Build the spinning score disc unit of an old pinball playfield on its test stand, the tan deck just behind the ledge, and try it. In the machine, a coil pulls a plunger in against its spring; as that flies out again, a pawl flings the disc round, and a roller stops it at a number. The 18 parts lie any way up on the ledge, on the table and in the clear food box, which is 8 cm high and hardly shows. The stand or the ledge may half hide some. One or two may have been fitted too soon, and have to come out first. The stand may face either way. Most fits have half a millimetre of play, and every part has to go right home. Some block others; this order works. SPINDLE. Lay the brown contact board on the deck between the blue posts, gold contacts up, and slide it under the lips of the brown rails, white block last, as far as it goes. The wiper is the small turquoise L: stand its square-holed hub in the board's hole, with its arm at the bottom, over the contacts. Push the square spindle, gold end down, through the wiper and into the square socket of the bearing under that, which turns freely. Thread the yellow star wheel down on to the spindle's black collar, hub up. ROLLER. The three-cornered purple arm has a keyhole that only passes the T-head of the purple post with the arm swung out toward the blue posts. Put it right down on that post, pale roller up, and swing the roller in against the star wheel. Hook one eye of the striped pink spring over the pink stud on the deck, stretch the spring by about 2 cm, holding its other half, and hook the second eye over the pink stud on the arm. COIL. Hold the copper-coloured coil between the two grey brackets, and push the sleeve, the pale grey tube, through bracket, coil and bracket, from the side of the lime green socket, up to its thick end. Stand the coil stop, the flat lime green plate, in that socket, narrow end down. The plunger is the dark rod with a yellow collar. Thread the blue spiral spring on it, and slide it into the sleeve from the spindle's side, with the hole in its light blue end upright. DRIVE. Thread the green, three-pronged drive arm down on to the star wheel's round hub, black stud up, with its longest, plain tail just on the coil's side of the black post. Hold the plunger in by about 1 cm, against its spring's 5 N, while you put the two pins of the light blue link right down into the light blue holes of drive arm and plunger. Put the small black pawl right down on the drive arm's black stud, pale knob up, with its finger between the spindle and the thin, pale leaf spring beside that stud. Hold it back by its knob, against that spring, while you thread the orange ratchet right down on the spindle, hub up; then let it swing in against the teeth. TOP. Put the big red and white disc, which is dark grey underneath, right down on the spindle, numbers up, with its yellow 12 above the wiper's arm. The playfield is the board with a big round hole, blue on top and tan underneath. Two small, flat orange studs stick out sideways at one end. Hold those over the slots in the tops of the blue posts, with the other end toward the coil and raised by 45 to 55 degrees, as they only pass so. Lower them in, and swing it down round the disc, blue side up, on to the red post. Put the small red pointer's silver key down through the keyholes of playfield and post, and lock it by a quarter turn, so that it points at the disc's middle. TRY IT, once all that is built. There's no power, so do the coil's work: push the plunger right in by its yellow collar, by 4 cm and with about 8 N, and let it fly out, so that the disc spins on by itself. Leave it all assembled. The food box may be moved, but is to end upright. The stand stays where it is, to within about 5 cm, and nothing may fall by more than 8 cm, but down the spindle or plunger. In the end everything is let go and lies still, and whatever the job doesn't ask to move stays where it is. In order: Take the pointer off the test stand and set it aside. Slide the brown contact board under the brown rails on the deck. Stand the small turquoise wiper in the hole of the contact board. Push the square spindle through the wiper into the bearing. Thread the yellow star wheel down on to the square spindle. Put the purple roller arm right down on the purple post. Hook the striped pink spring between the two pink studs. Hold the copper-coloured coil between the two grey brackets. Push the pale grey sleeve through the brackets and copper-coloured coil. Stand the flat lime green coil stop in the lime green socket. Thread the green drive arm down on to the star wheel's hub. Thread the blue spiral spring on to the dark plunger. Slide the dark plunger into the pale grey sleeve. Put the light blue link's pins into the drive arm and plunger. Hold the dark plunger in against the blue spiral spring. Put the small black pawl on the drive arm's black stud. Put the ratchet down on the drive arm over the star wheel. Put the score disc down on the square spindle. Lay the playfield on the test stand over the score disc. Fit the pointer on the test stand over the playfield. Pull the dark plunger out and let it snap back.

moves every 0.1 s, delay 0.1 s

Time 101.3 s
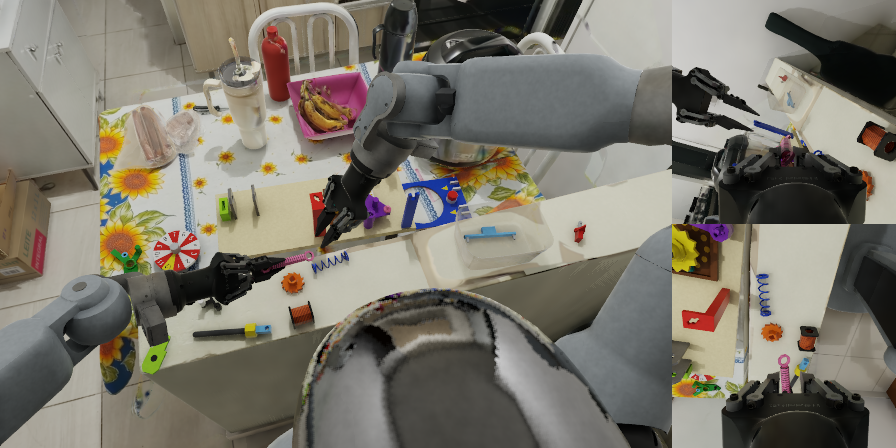C558 R496670349457588480536497407024e600568321 L483679344588527538489592462015e373626240

R507501500 L520502504518510503490
R503501500 L516501503515508502490
L511500503510505501490
L507502502506503501490
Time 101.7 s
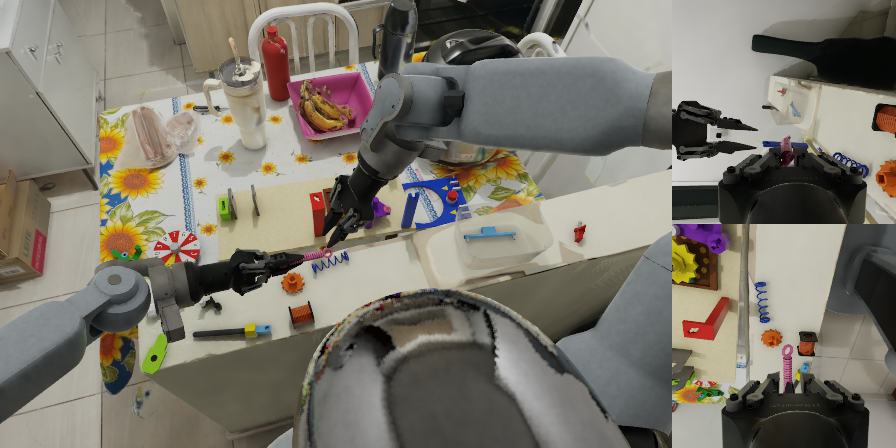C558 R498670348457589482535497406024e601568319 L489679345592522533482597485015e373625249

L503501502503501501490
L502501501
hold
hold
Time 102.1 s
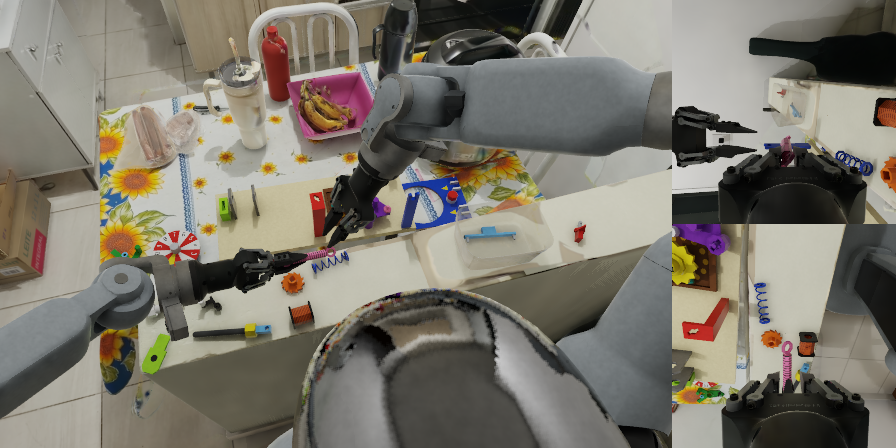C558 R498670349458589482534497406024e601568320 L490679346592522533481597488015e373625250

hold
R493512499499499499500
R486524497498499499500
R487523495
R491515496
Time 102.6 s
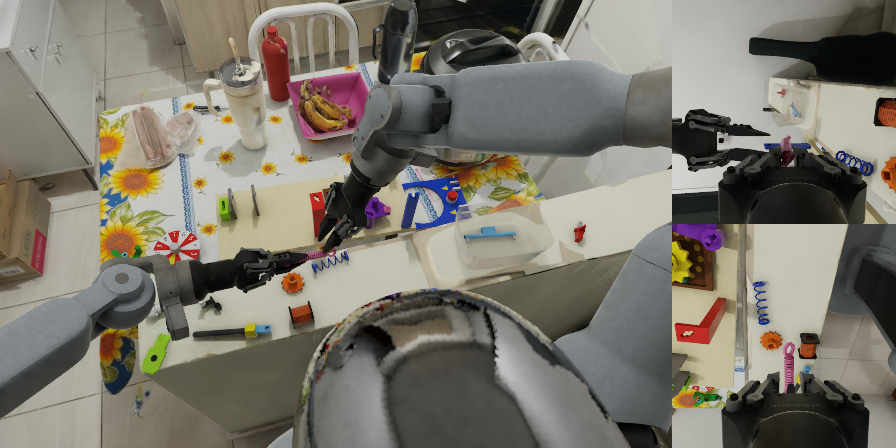C558 R495677348459589480534495406024e597569323 L490679346592522533481597488015e373625251

R492510497
R493511495
R495508496
R496505496
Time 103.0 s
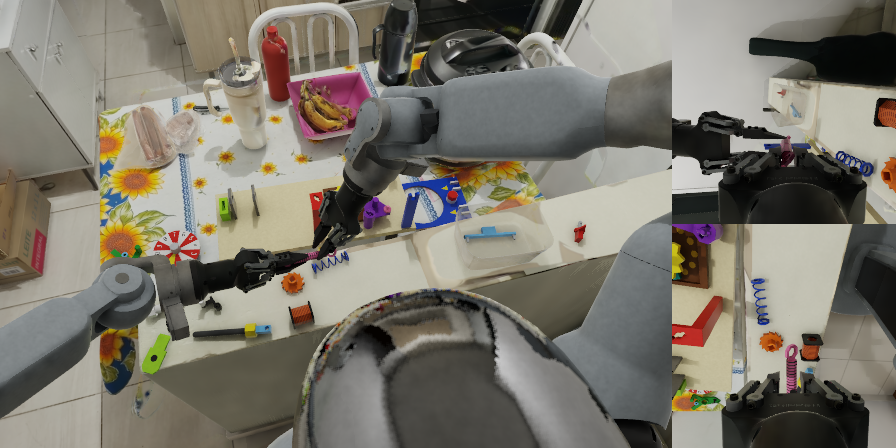C558 R493681347459589480534495406024e595570326 L490679346592522532481597488015e373625251

R497502498500499501476
R498501498500499501476
R499501499500499500484
R499500499500499500488
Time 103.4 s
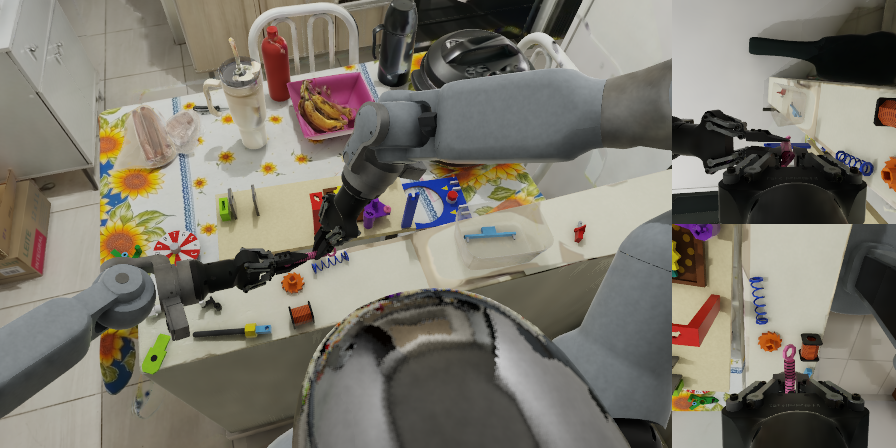C558 R493681347458589480534495406012e595570326 L490679346592522533481597488015e373625251

R499500499500499500488
R499500499500499500488
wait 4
L500499500500500499514
L500499500500500499513
L500499500500500500511
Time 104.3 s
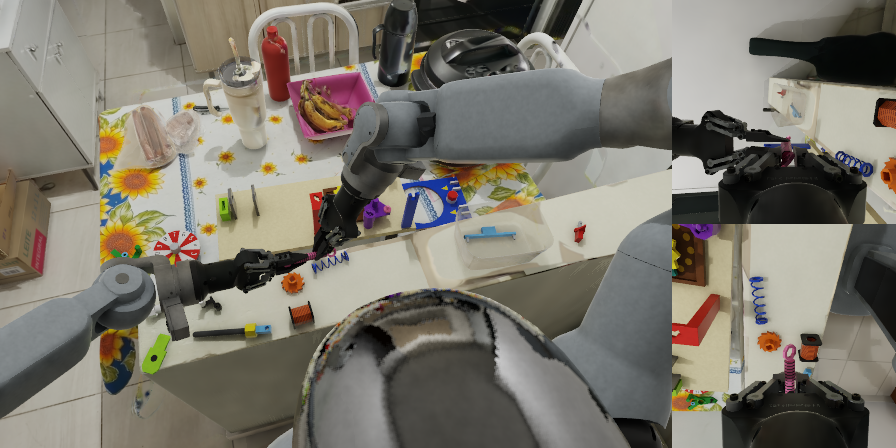C558 R492681346458589480536495407012e594570326 L490679346592521532482598488023e373625251

hold
hold
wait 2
L494499499
L490498497
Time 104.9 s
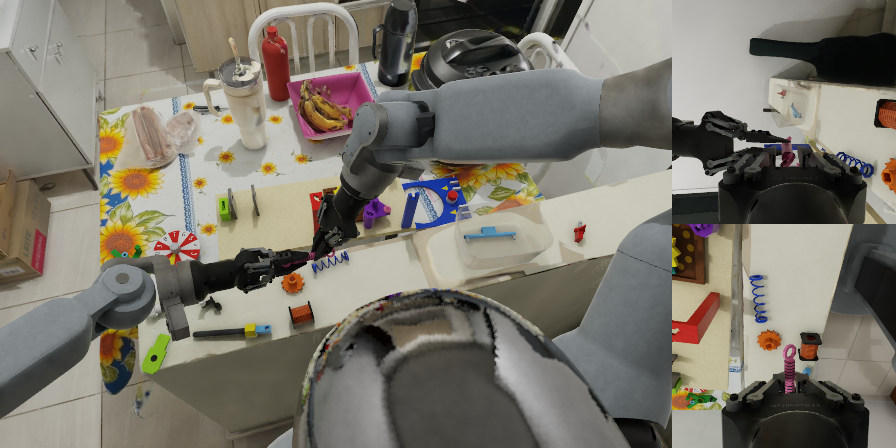C558 R492681346458589480536495407012e594570326 L490679345592522532481597488026e373625250

L481496496
L476495494
L470495494
L468494492
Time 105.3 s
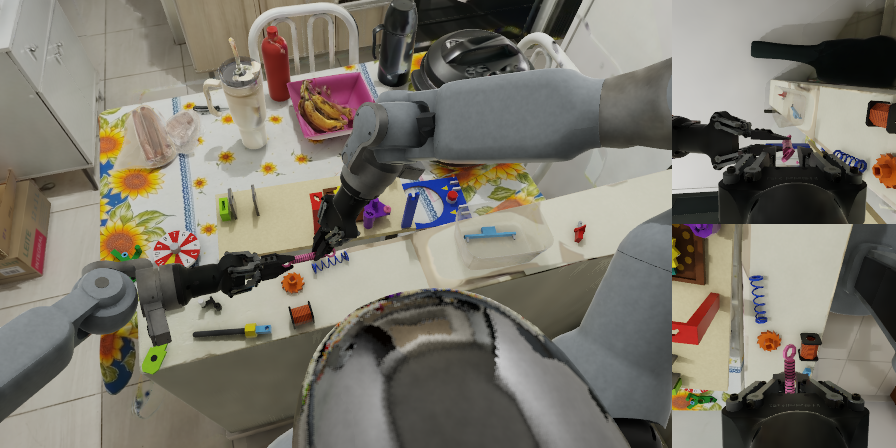C558 R492681346459589480536495407012e595570326 L482677342592522532481597488026e373626242

R504494506498507500490 L479497497
R508488512495513500490 L491499501
R514486524494519501490 L499500501
R519487531493523501490
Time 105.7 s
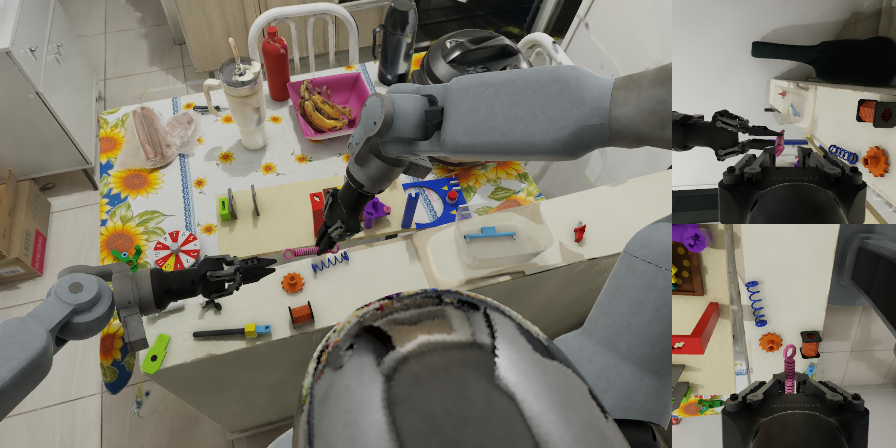C558 R495678350456587481520488403012e598571325 L477676341592522532481597488026e373627237

R523491534492525500490
R522493534491525501490
R522497535490525501490
R523499535490524502490e501495494
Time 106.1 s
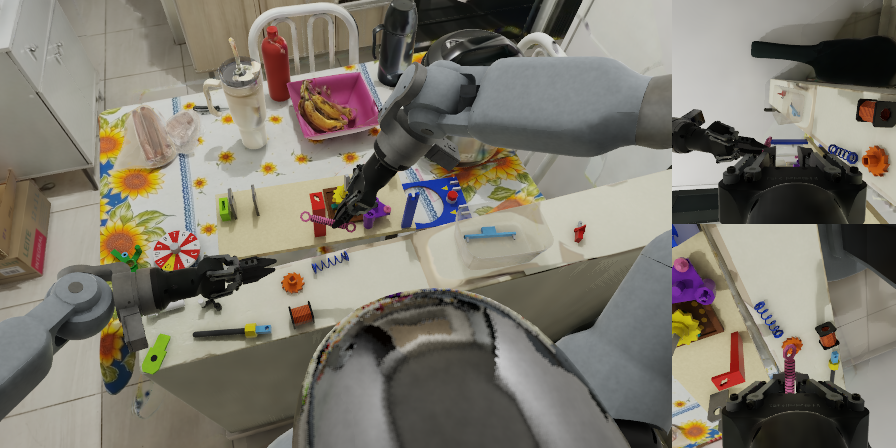C558 R503675364449585486485475404012e604572322 L477676341592522532481597488026e373627237

R523502535490524502490e495492495
R525504536490524501490
R525507535489524501490
R524509534489523502490e494500504 Le500495502
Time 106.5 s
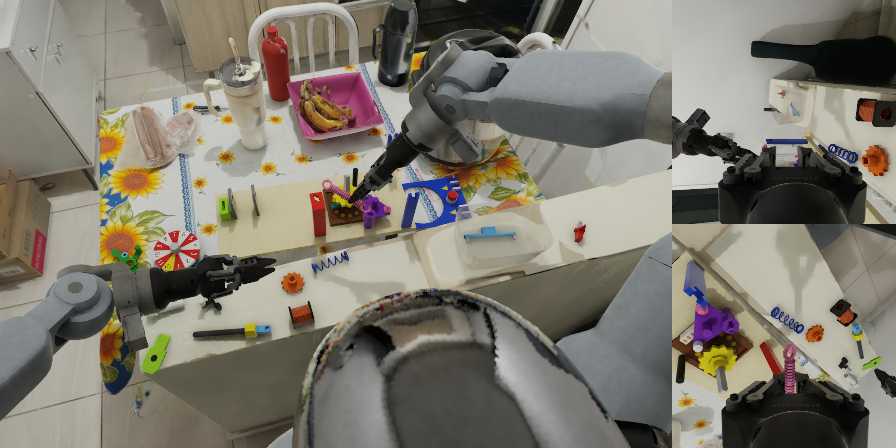C558 R511676377443581491455459421012e604572322 L476676341592522532481597488026e373626237

R523512533488523503490e488498506 Le500494503
R523514533488523502490
R524519531487523502490
R522521529487522503490
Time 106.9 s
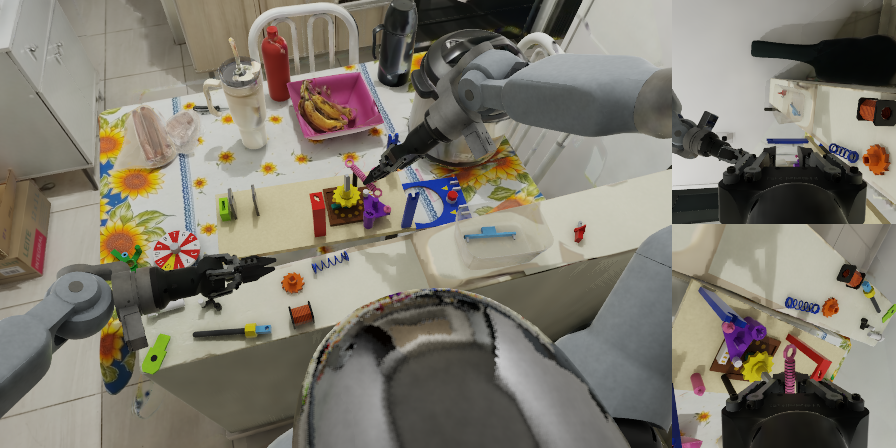C558 R519681390437577496435444448012e601574326 L477675341592522532481597488026e373625237

R521526526487522504490e486510517
R519530524486521505490e483510519
R515530517488517503490
R511528512490515502490
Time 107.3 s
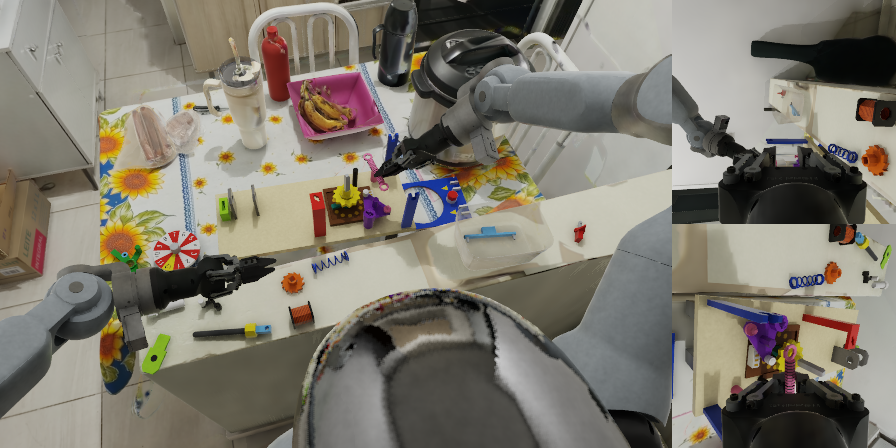C558 R526691399431572501429432481012e598578331 L476676341592522532481597488026e373625237

R505519506493510502490
R503515502495506501490
R502507502498503500490e492501505
R501503500e492498503
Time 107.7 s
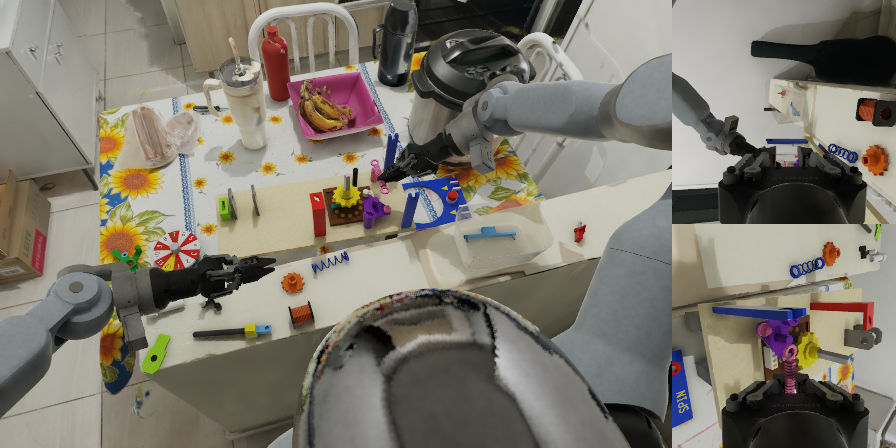C558 R527697401430571503429430494012e597581334 L476676341592522532481597488026e373625237

R500500501
hold
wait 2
R500504501
R500508501500499499490
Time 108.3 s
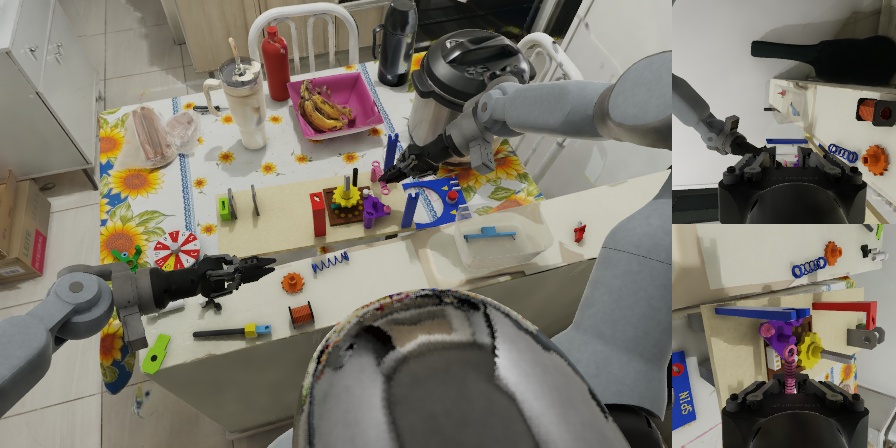C558 R527697401430571503429430494012e595582335 L476676341592522532481597488026e373625237

R500511501
R499510501
R500510500e490504507
R500510500e488503507
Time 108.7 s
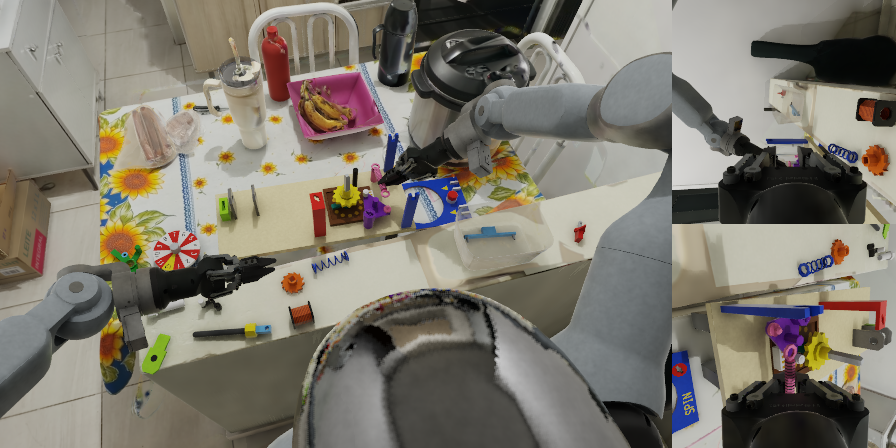C558 R527700401430572502428431494012e594583337 L476676341592522532481597488026e373625237

R502507496499499499490
R502503493497499499490
R502500491
R502500490
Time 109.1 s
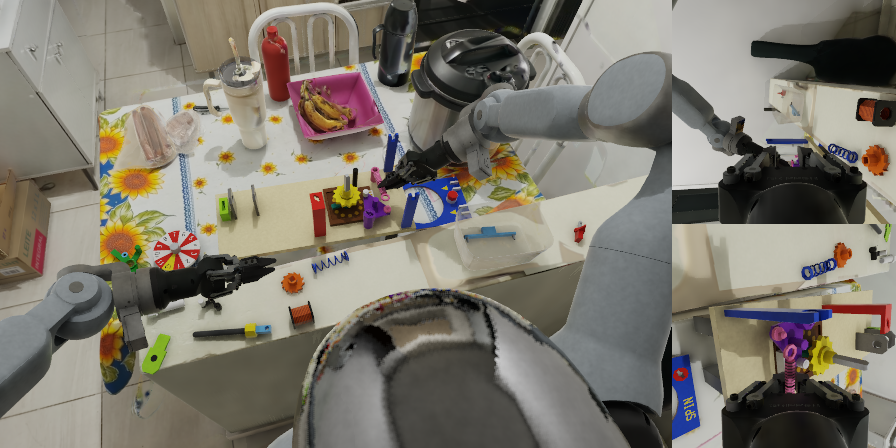C558 R527702400431572500428431494012e591582337 L476676341592522532481597488026e373625237

R502500488e495492496
R503500488e494491496
R502502490502500500490
R502504492505500501490
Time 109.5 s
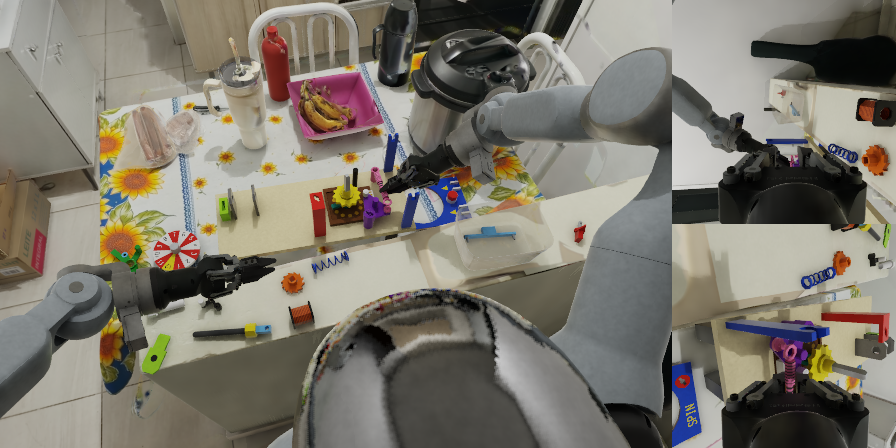C558 R528701397431572501428431494012e591580336 L476676341592522532481597488026e373625237

R501508493507500501490
R501510496509500502490
R499507499506500501490
R499503503502501501490
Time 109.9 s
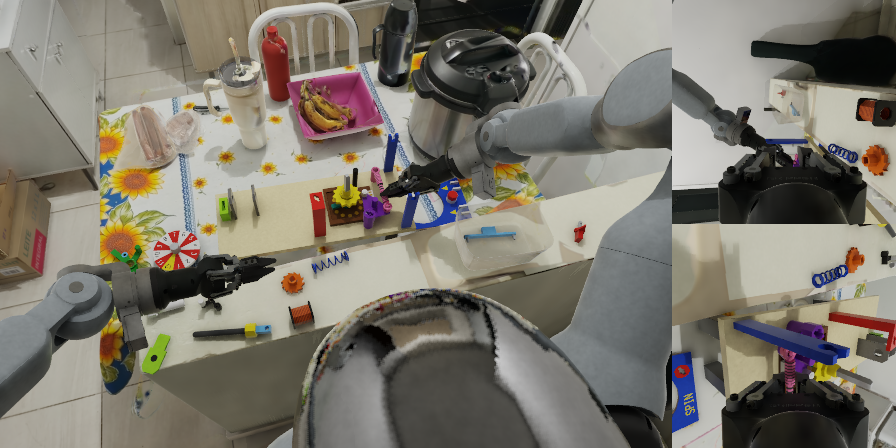C558 R528704396429570510429431485012e594580334 L476676341592522532481597488026e373625237

R499501503
hold
hold
hold
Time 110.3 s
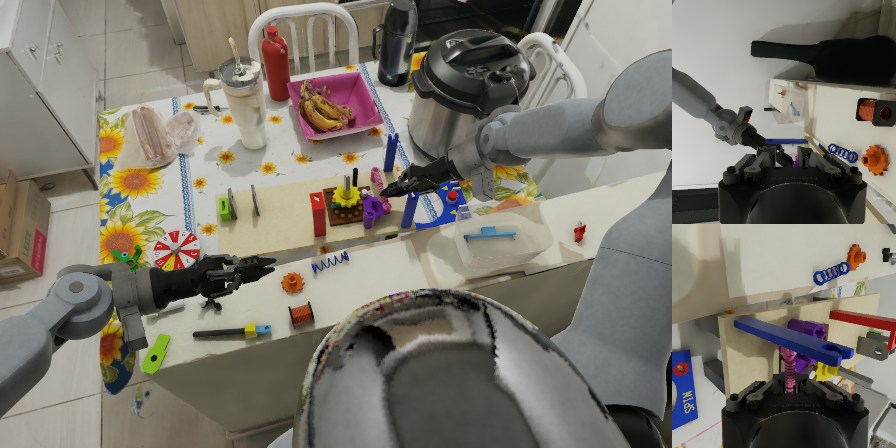C558 R528704397429570510429431485012e594580335 L476676341592522532481597488026e373625237

R500501500500500500521
R500501500500500500521
R500501500500500500518
R500500500500500500507
hold
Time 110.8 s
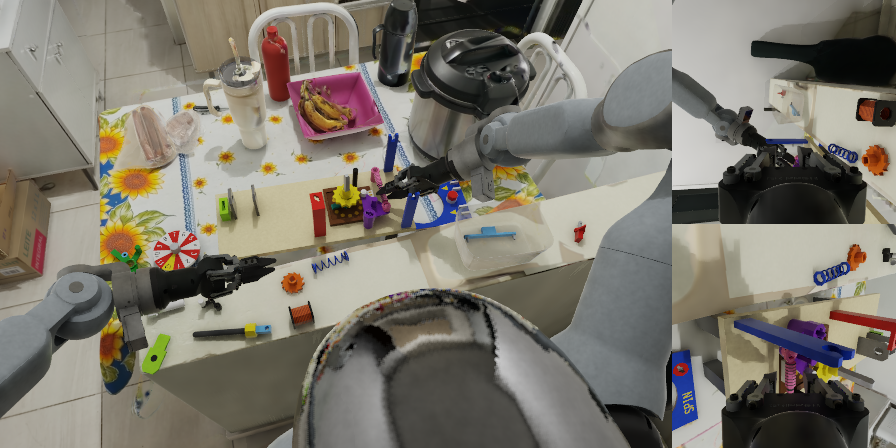C558 R528704397429570510429431485032e594580335 L476676341592522532481597488026e373625237

hold
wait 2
R505495499
R509491498
R518482496
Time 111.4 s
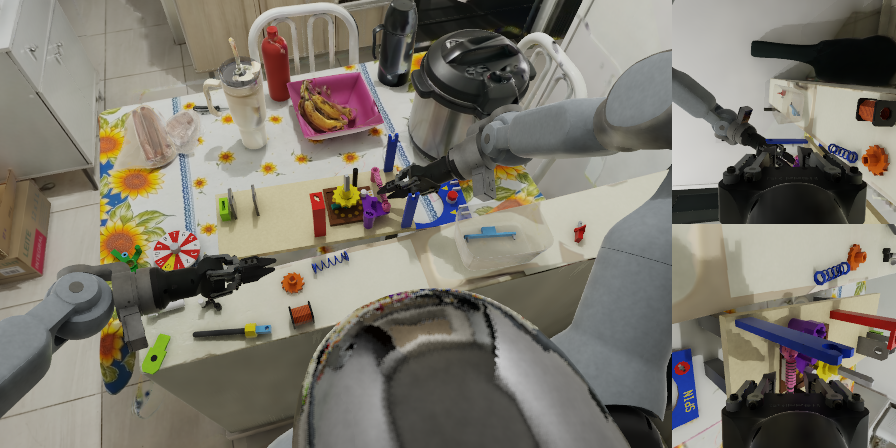C558 R529703397429570511429431485033e595579334 L476676341592522532481597488026e373625237

R525475494
R511470496501503503519 L491505506499495503518
R492470496502505505519 L483510512497490506518
R474464491502510508514 L473514515493485508513
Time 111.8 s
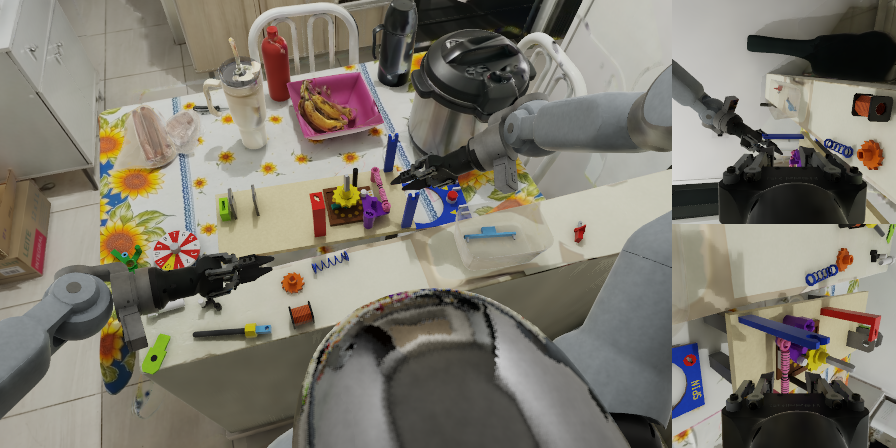C558 R534692396427567514431429487048e600573325 L473678344588527538477596484040e373626234

R468457490502514510500 L468516516491482510500
R463457483500517510500 L465516514490481511500
R463461481497520510500e506477465 L466514512489482511500
R463471474492520508500e503480468 L466514509488483510500
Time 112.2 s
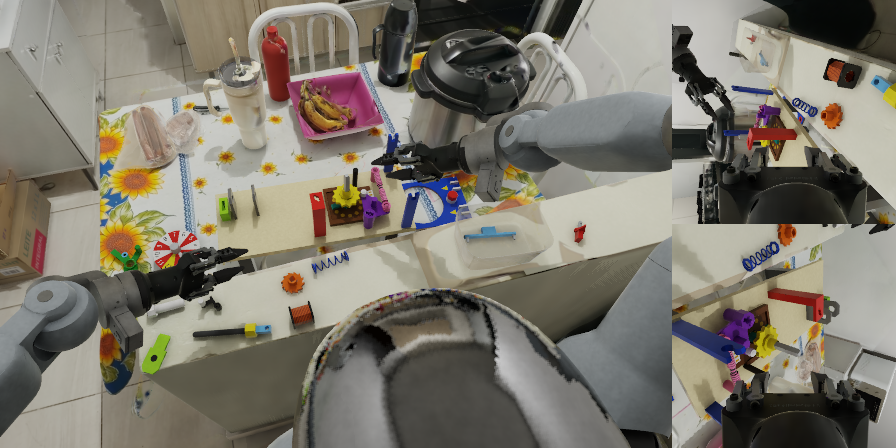C558 R521675393425557535441420504051e601564314 L457686350570547554470588462044e374629225

R465476472489520508500 L466514506487483509500
R468487469487518506500 L465514503485483508500
R471496468485516504500 L465513501485484508500
R474505465481515502500 L465512499485484508500
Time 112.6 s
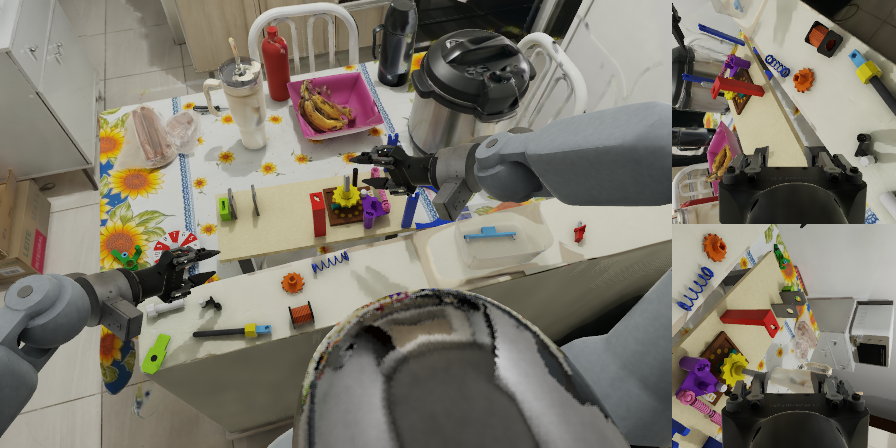C558 R511669385431557545453418532051e600558306 L444693351551565557472575440044e375630223

R475510464480513501500 L467511497484484507500
R476516462479511500500e492497501 L468510494483484505500
R477520460478510499500e494501507 L467509493483484505500
R478523458477509499500 L468508491483484504500
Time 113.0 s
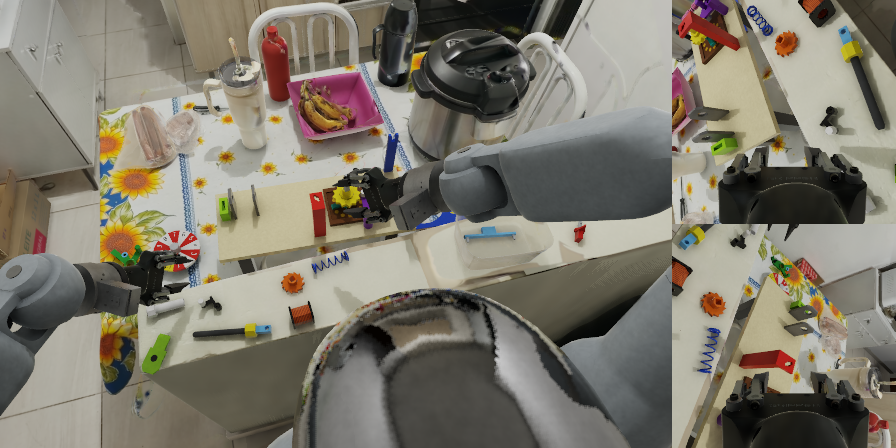C558 R502675369441571538465435568051e594554305 L428699347530583546486552416044e374627228

R479526457477507499500 L470507490483484503500
R481530455476505498500 L470506489482483502500
R482531455475504498500 L472504488482483501500
R483531456475503497500e490517533 L474502487482483500500
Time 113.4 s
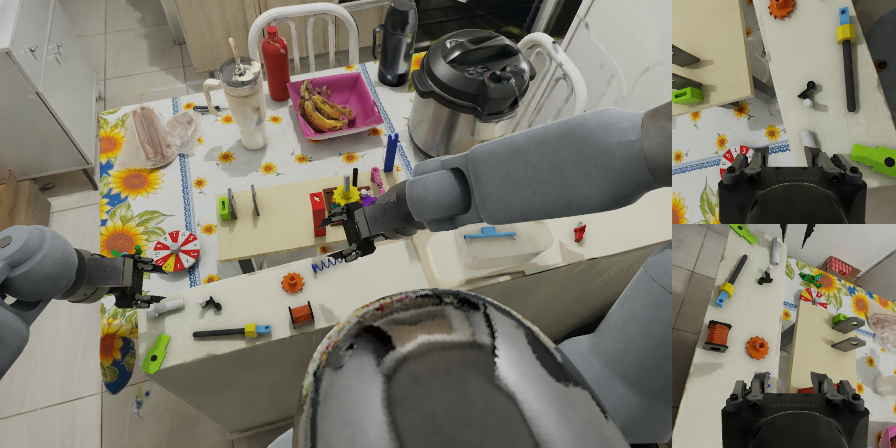C558 R495684353445581519471460587051e590556310 L418702342520593531503531405044e373624234

R484532456475501497500e491523537 L476501485482483499500
R486527462479500498500 L480500487485486498500
R490525470483500498500 L484500489487488497500
R493519480489500498500 L489499493491491498500
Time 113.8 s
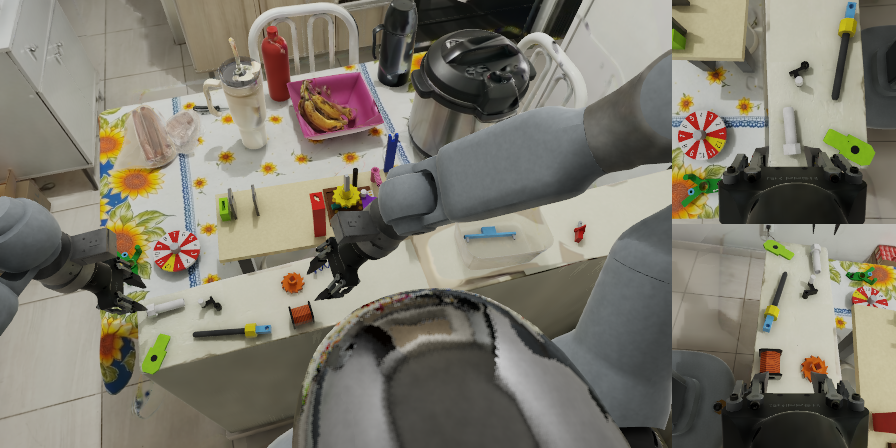C558 R490697335449586490471494596051e585564323 L410702334518598510526505404044e373620241

R496514487493500499500e499516517 L492499496495494499500
R498507494e504511510 L497500497497497499500
R499503498 Le501493501
Le501493501
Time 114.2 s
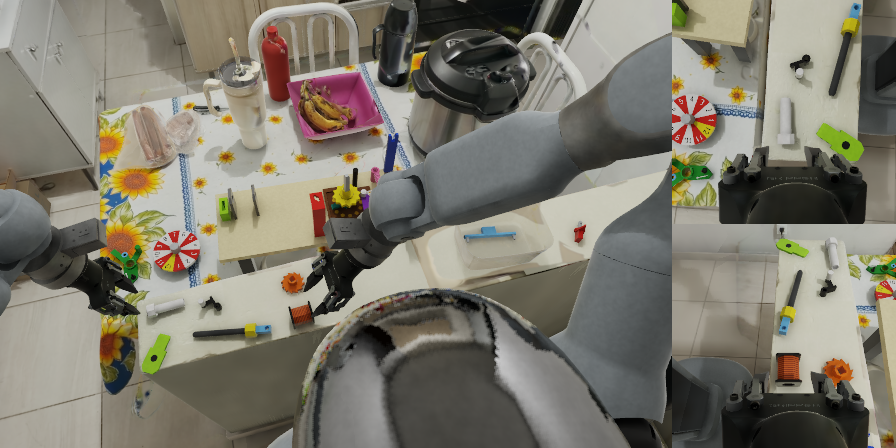C558 R489701332450586485471500596051e584568328 L408702333519598506532500405044e373619242

hold
hold
hold
hold
